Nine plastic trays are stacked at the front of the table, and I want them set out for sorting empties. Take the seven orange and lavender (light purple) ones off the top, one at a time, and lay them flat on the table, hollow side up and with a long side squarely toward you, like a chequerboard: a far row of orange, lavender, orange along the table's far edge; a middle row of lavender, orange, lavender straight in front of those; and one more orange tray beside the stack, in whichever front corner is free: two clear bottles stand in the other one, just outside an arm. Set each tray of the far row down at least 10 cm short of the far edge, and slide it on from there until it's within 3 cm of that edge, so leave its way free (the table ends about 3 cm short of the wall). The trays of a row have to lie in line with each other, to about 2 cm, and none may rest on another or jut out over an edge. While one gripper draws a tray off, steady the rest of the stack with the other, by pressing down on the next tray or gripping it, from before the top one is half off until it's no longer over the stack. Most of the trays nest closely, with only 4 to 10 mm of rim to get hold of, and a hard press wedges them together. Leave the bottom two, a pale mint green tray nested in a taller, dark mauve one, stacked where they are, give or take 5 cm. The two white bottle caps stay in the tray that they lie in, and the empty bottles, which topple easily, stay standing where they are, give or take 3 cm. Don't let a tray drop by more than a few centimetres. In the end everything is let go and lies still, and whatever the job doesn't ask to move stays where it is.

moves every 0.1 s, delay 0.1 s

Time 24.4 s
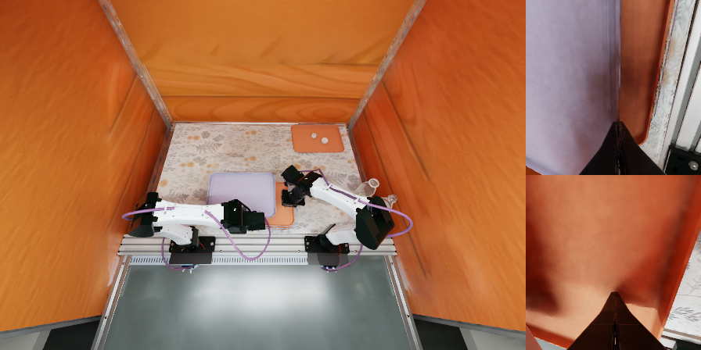C560 R530719336470595500595530498000 L480708316499592539499539408002

R495506512504502499500 L500496496
R496506511504501499500 L501498497
R496506510504501499500 L502499498
R496506510504501499500 L503499499
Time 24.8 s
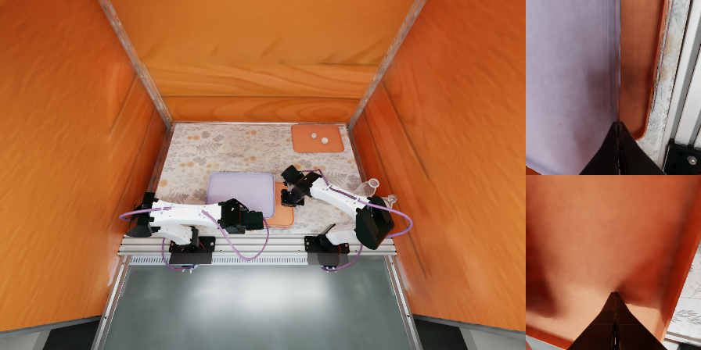C560 R530719336469595502595531498000 L479708315500592538499538408002

R497506509503501498500 L503499500
R499506507502501498500 L503499500
R499505506 L503498500
R499505506 L503499500
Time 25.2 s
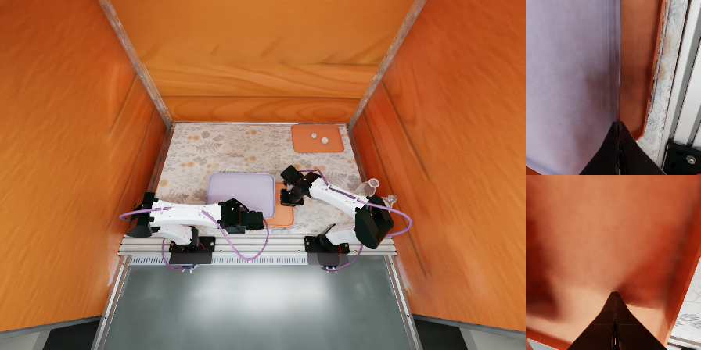C560 R529719337469595503595531498000 L479708315500593538499538407002

R499505506 L502499501
R499505506
R500504506
R500504506 L501500509
R499504506 L502500518
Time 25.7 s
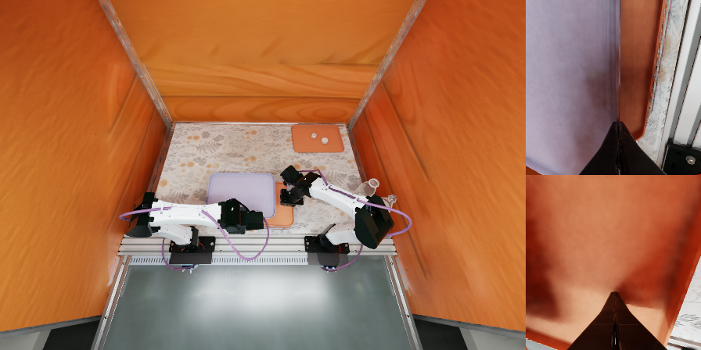C560 R529719337469595503595531498000 L479707315500593538498538407002

R500504506 L503499533
R500504506 L506499543
R500504506 L510498556500502498500
R500504506 L514499564500504498500
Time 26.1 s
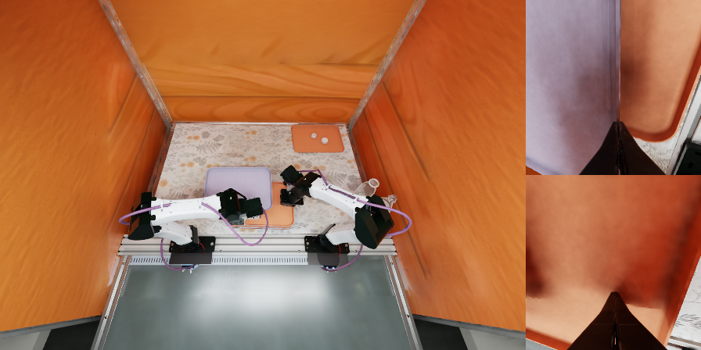C560 R529719337469595503595531498000 L477707326496593537502537407002

R500504506 L517500573500505498500
R500504506 L518501578500506497500
R500504506 L520502580500507497500
R500504506 L521503582501507496500
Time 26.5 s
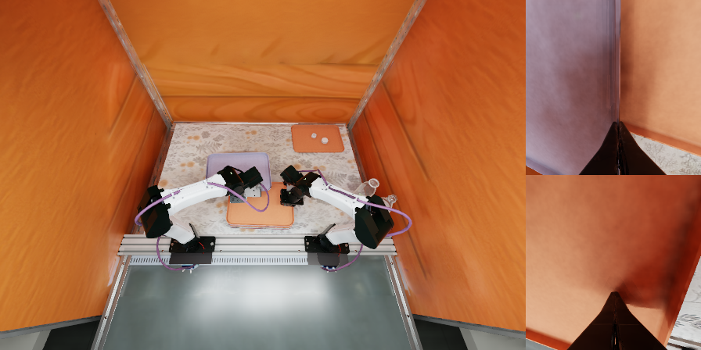C560 R529719337469595503595531498000 L477706352494594535505535406002

R500504506 L528511579501508496500
R500504506 L533518575501507496500
R500504506 L541528565501507496500
R500504506 L545534556502505495500
